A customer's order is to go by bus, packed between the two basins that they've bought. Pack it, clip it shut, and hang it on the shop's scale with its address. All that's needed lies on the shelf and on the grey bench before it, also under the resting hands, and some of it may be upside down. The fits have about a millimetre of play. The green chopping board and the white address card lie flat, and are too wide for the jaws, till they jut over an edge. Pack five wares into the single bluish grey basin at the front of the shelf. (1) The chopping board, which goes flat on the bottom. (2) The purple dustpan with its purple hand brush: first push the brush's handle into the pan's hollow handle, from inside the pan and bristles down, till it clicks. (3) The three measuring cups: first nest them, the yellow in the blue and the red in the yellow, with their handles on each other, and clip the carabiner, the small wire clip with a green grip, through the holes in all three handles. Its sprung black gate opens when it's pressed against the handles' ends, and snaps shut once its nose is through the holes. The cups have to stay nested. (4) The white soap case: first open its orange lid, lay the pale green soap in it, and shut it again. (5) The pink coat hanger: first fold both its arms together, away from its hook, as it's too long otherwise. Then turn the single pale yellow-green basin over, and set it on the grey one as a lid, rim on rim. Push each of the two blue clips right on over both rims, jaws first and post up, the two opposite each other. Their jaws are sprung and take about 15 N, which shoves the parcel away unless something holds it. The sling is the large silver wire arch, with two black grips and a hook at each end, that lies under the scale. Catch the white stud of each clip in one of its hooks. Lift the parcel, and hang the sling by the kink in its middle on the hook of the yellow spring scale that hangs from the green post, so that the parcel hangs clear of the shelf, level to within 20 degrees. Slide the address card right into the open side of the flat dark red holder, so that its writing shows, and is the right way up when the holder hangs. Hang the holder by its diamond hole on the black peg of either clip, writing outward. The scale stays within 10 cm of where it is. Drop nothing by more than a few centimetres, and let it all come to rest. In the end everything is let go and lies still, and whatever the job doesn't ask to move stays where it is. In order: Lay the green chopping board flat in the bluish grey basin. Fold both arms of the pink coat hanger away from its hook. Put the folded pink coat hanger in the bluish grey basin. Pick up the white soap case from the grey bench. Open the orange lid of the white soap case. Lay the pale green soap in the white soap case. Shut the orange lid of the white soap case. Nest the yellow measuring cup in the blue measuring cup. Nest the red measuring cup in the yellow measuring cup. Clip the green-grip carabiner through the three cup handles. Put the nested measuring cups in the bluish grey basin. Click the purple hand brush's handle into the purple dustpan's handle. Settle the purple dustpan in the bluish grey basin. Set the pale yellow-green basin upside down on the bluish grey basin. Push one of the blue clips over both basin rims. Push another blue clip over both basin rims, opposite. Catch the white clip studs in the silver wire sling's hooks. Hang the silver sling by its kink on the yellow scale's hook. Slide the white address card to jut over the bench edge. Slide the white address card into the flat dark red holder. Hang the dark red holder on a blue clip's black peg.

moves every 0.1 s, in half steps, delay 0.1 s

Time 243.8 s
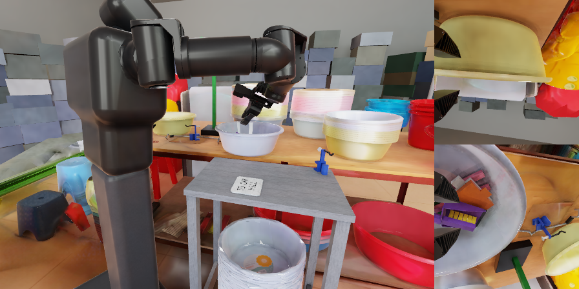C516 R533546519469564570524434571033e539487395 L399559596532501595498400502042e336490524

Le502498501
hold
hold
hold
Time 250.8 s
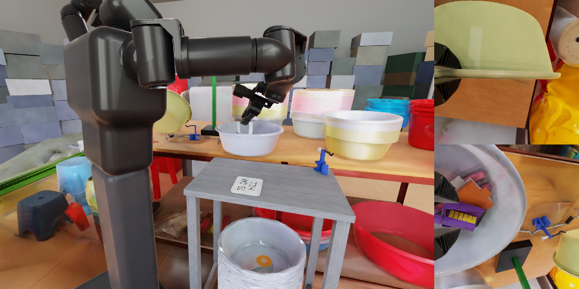C516 R533546519469564570524434571033e539487395 L406511605512579561512438578011e356430504

L504484476500488500490
L504484476500488500490
L504484476500488500490
L504486480500490500490
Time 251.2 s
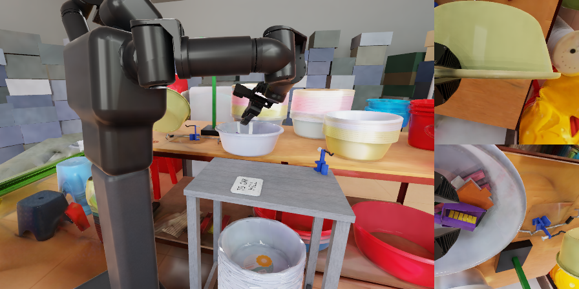C516 R533546519469564570524434571033e539487395 L406508600507579561504439579011e359427502

L504488482500490500490
L503488479500490500490
L502486475500488500490
L502486475498488499490
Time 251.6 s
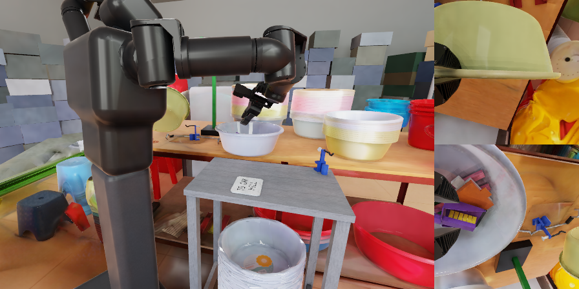C516 R533546519469564570524434571033e539487395 L407506595502580560496440580011e361425500

L504484476500488500490
L503486479500488500490
L503484479500490500490
L501486478500488500490
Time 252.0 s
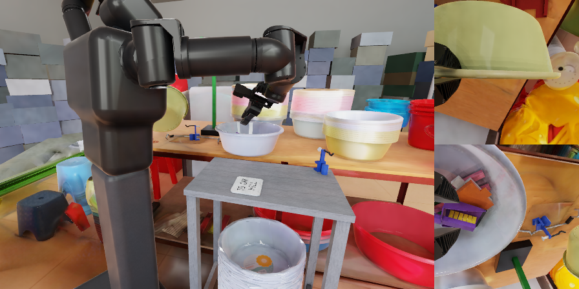C516 R533546519469564570524434571033e539487395 L407504589498581559489441580011e364422497

L501484478500488500490
L503484479500488500490
L502486477500488500490
L502486477500488500490
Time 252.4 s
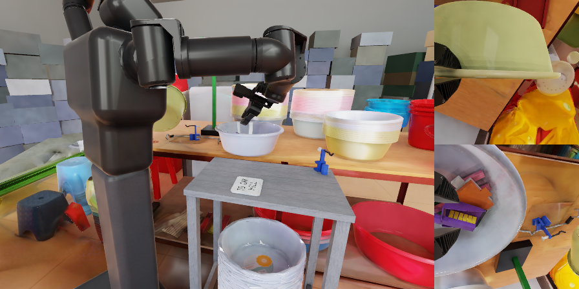C516 R533546519469564570524434571033e539487395 L407502584493582557481442580011e368420495

L500490489500494500490
L500490489499494502490
L498492479497490501490
L502488477500488500490
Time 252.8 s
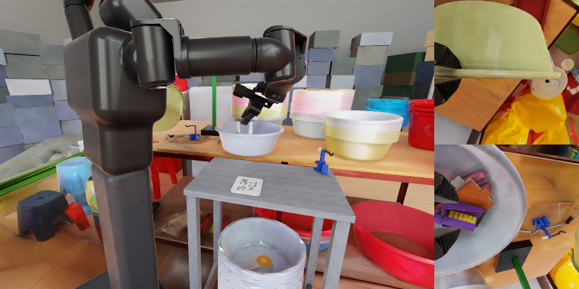C516 R533546519469564570524434571033e539487395 L408500579489583555476444579011e371419492

L502488477500488500490
L502488477500488500490
L500488476500488500490e507498499
L499490488500492500490e496504509
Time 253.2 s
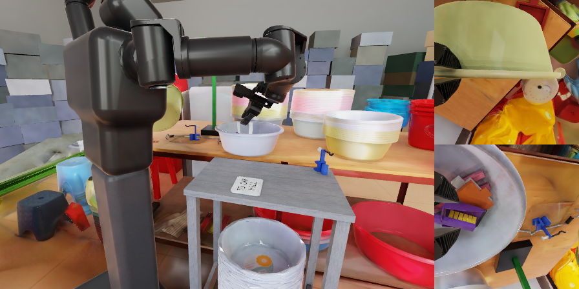C516 R533546519469564570524434571033e539487395 L407498574484583554468444577011e374417489

L504496486498492499490
L503496477496488498490
L502494475498488499490
L499494478498488499490e510498498
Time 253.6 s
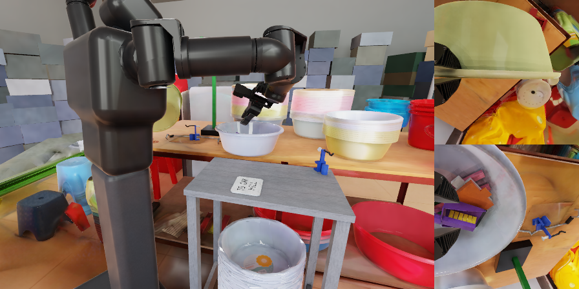C516 R533546519469564570524434571033e539487395 L409497569482584551462447575011e376417489

L497494477497486501490e508500501
L502496481498490499490
L504498480498490499490
L504500476496486498490
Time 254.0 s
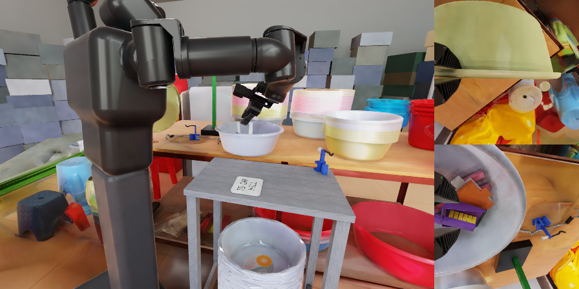C516 R533546519469564570524434571033e539487395 L409497564479586547455449573011e379416487

L502500477496484498490e516498498
L499500478496484498490e509500504
L503502477496486498490
L503500477496486498490
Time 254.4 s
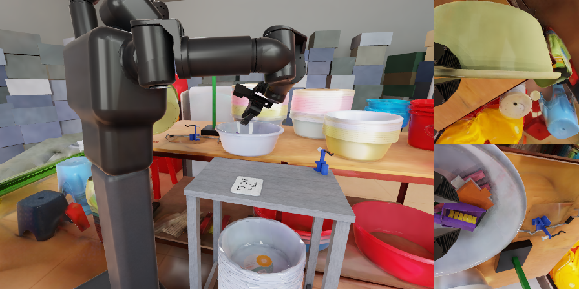C516 R533546519469564570524434571033e539487395 L411497558476588541446452569011e382415486

L502500477496484498490e512500499
L502500475495484498490e505502502
L504502476493484495490
L503500484497488497490
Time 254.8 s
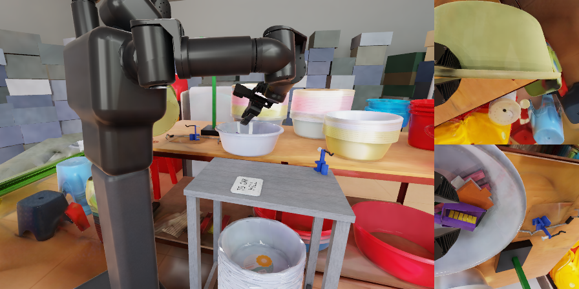C516 R533546519469564570524434571033e539487395 L412498552474590535437457564011e385415484

L502498486498486499490
L505498478495484496490e502502505
L506498476495482496490e493502510
L506500476494482493490
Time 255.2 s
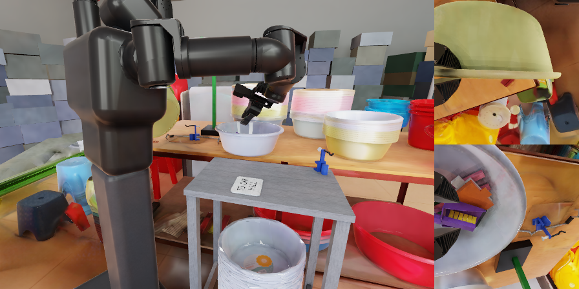C516 R533546519469564570524434571033e539487395 L414497547473592529429461558011e389414482

L508496477496482494490
L505494478495480496490
L508494477495480496490e503500497
L505496483495484496490e489500506
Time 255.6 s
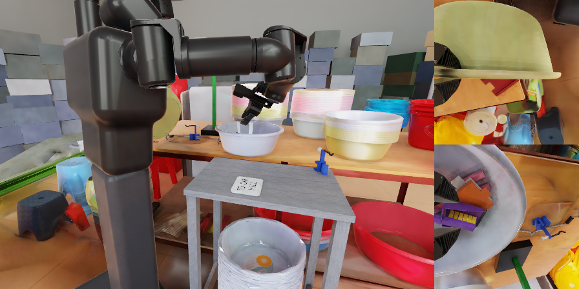C516 R533546519469564570524434571033e539487395 L416496542473594522420465549011e391414479

R490500493501500507500 L506500485496486494490
R480500487502500514500 L506498485498486495490
R475500482504498517500 L506498487498486495490e492498494
R475500482504498517500 L504498486498484495490e484498502
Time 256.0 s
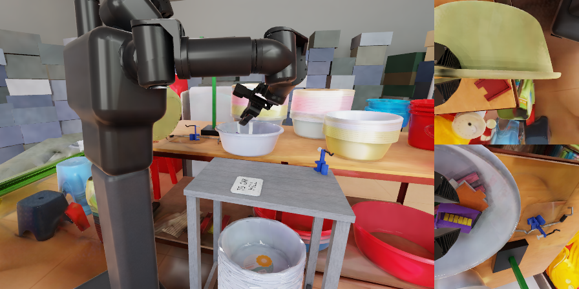C516 R529546517463561570529435571033e539488393 L418496539475595518414470541011e391414479

R477500483504500515500 L506498485496486494490
R477500483504500515500 L506498485498486495490
R475498482504498515500 L506498487500486496490
R477500483504498515500 L506500487498486495490e483498499
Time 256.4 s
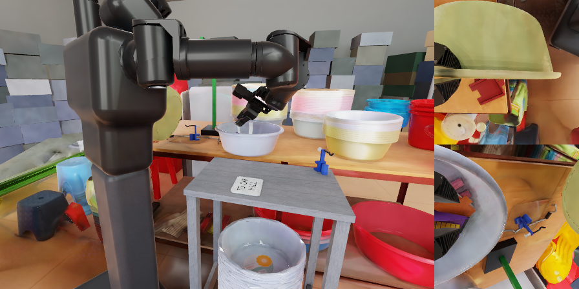C516 R524546513457554572535437569033e539491389 L420496535478597514409474532011e390414478

R477500483502500516500 L508500486498486495490e482498501
R478500481502500516500 L509500484496486494490
R476498481504498515500 L511498485498486495490
R475500482504498515500 L507498490500486496490e479498497
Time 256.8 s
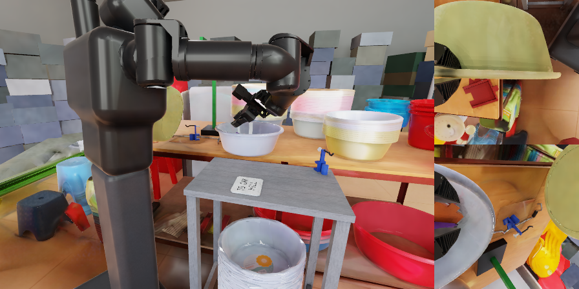C516 R520546510450548572542440568033e539493386 L423496533480598510405478523011e388413477

R477500483504500517500 L507498488500486496490e471498500
R477500483504500517500 L511498485497486492490
R478500481502500514500 L511498485498486495490
R485500489502500510500 L503498493499492497490
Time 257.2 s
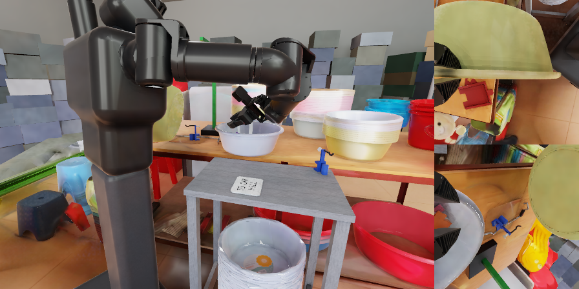C516 R515546506445540573548443567033e539496383 L425495530483598507402482512011e384413476

R483500488502500510500 L503498493499492497490e460502511
R480500485502500514500 L509496491500488496490e450502513
R476500481502498514500 L514496482499488493490
R476502481502498514500 L513496486499488493490
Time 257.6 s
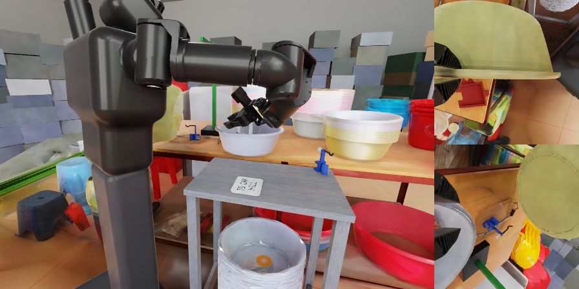C516 R511546504441534574552446566033e539498381 L426494528485599506401485505011e379413476

R476502481502500516500 L509498489500486496490e471502500
R486504487501500512500 L505498493502490496490e459506513
R484502486502500510500 L510496487498494495490
R480500485503500512500 L510494487498490495490
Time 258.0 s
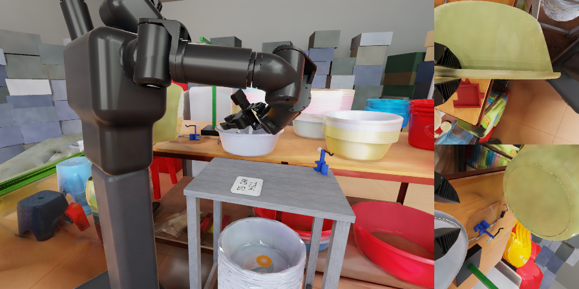C516 R507545501439527574556449565033e538500379 L428494527487599504401487496011e375414476

R476500481502498516500 L510496487501486494490e471504500
R478502481502500516500 L509496489502486495490e463506505
R477502479502500514500 L514496484499488493490
R483504484500500511500 L509496491500492496490
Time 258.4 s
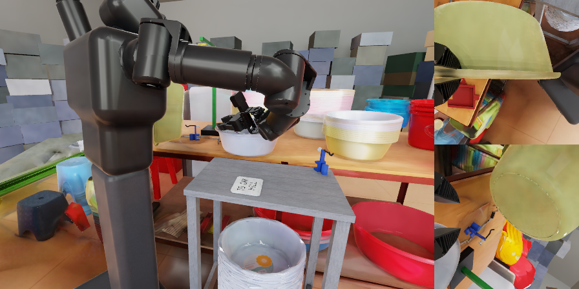C516 R502545497436519574561454565033e538503377 L430493524491600503401491486011e371414476

R484502486500500511500 L505496493501492498490e474506510
R480498485502500514500 L509496491500488496490e465510515
R476502481502500516500 L514496484499488493490
R476502481502498516500 L511494485501488494490
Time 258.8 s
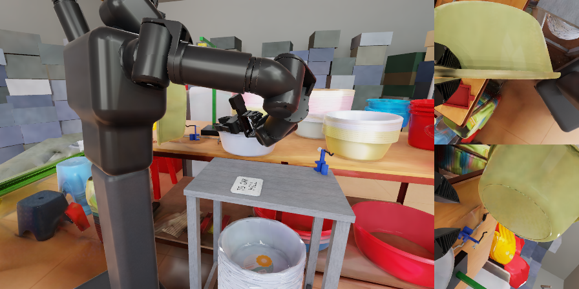C516 R498545494434512574565460564033e537505376 L432492523493600503403494478011e367415477

R476500481502498514500 L509494489502488496490e477506503
R484502486502500510500 L508496492502492496490e473510517
R484500486501500512500 L509496489500492496490
R481500483501500513500 L509494489501488494490
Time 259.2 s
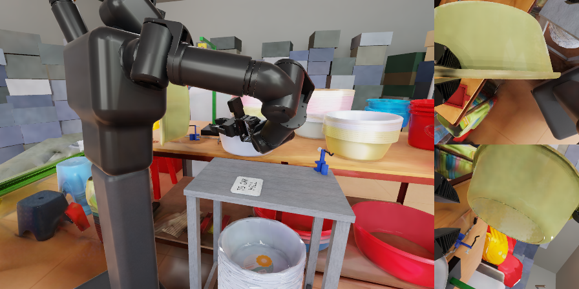C516 R495544491433505574568464564033e536508374 L433492521495600503405496469011e364416477

R476502481502500516500 L509494489501488494490e483504499
R476500481502500516500 L509494489500488496490e480506506
R476500481500500515500 L510494487500488496490
R482500486501500512500 L509496491502492496490
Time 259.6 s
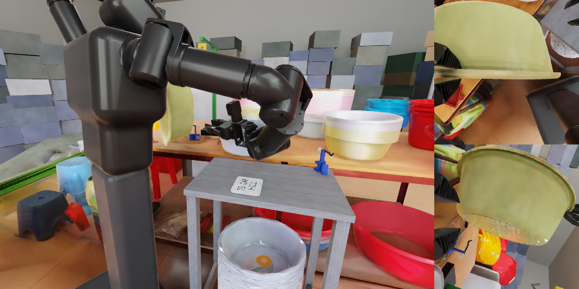C516 R490544487432496574571471564033e535510373 L435491519498600502408499460011e362416476

R485500485501500512500 L508496492502492496490
R481500483501500513500 L509494491501488494490e484506506
R478500481502500514500 L509494491502488495490e481508509
R480500485501500512500 L509494489500490496490
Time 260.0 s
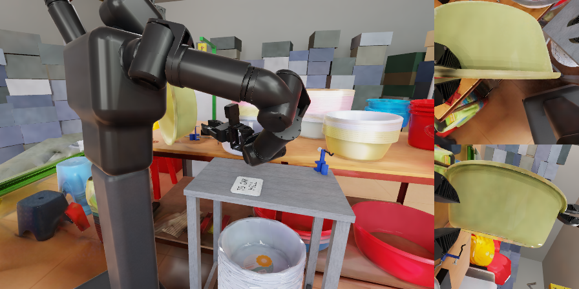C516 R486544484433489574574476563033e534513372 L436490517501600504412502452011e361416474

R482500486501498512500 L507496490500492496490
R484498486501498512500 L508496492502492496490
R485504489500500509500 L505496493502494496490
R487500490501500507500 L504496495502494496490e486506511
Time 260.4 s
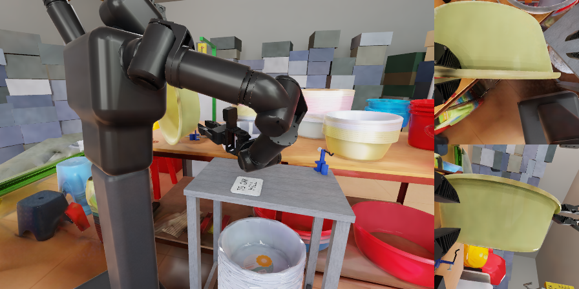C516 R483544482434484573575481563033e533515372 L438489515503600504415504447011e360417473

R487498490501500507500 L504496495501494498490e486506518
R489500491499500506500 L506498492499496497490
R487500490499498506500 L505500493499494497490
R491498491501500507500 L504498495
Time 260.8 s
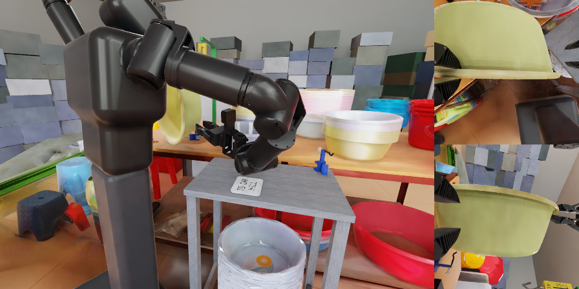C516 R481543480434480573575484564033e533516371 L438489514504600504418505443011e359417474

R490500493499500506500 L505496498503496499490
R492502494500500504500 L505498498502496496490e491504509
R493500495500500504500 L503498497e487506514
R493500495500500504500 L504498495499498497490
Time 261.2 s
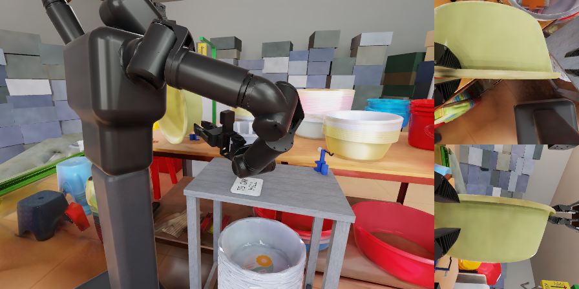C516 R479543479435478573576486564033e532517371 L439488514505600504420507441011e359417474

R493500495 L503498497
R493500495500500504500 L503496497501496498490
R492498494500500504500 L503496497
R492500494500500504500 L504496500503496497490e492504508
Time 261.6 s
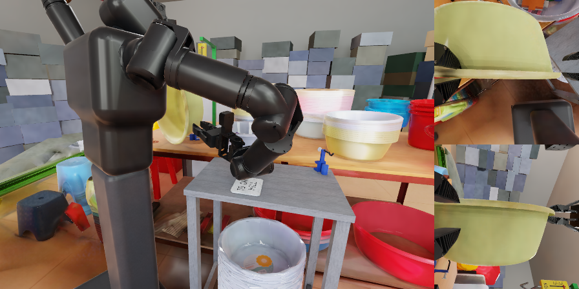C516 R478543478436476573576488563033e532518371 L439488513505600504421507439011e358417474

R492500492500498504500 L505498498e493504512
R494500493500500504500 L504498495499498497490
R495500496500500504500 L503500497
R493500495 L503500497501498498490
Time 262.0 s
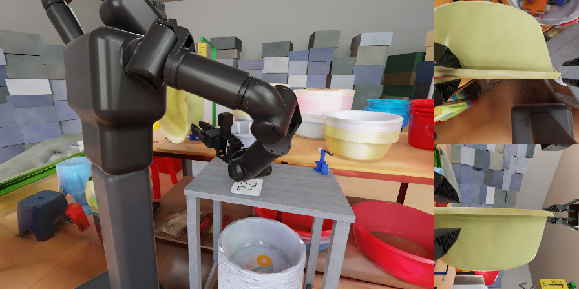C516 R477543477436473572577490564033e531519371 L439488513506600505423508437011e357418475

R495500496
hold
hold
hold
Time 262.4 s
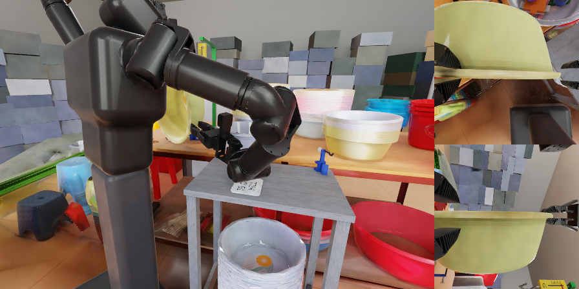C516 R476543476436473572576490564033e531520371 L440488513507600506423509436011e357418474

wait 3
R487496514499500502495
R475494526499502502495
R474492524
R484492517
R486492516
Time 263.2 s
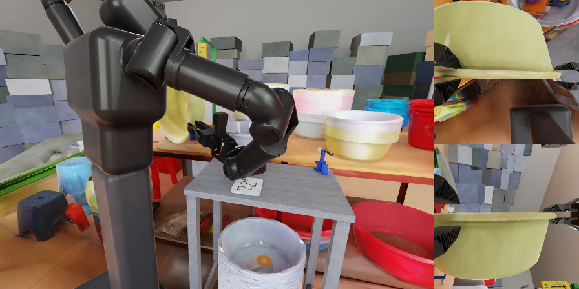C516 R472542480437473573577492563028e531521374 L440488513507600506423509436011e357418474

R486490516502498501495
R489490515502498501495
R494494515
R500496511
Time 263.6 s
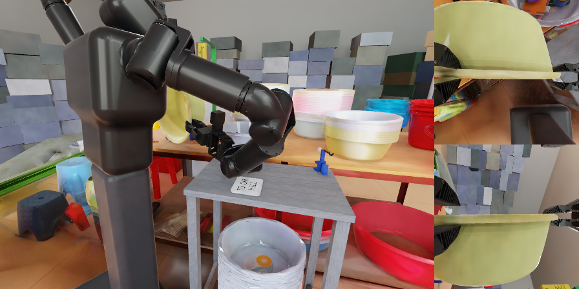C516 R470541483437473572576492564024e531521376 L440488513507600506423509436011e357418474

R498494510
R495494511
R493492512
R493492510
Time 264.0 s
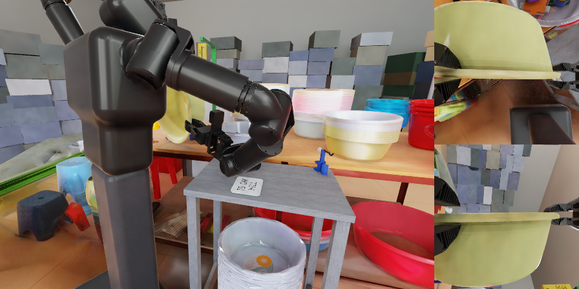C516 R469541484437473573577492564024e531522377 L440488513507600506423509436011e357418474

R497494507501500498477
R500496504501500498477
R501496503503500499486
R499494502503500499490
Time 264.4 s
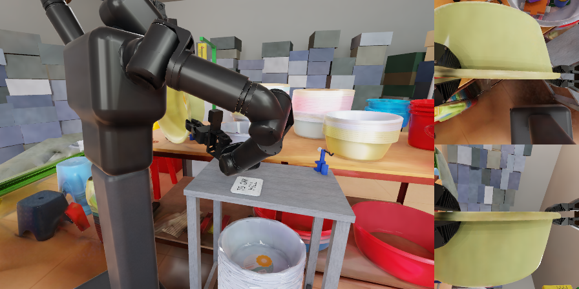C516 R468541485437473573577492563011e531522377 L440487513507600506423509436011e357418474

R499494502502500501490
R500494500502500501490
R500494500
R499494502
R499494502
R499494502
R499494502
R499494502
R499494502
R500494500
R500496500
R500496500
R500496500
R500496500
R500496500
R508486497503502493490 L498498499501502494490
R515478496504506486490 L495494496502506486490
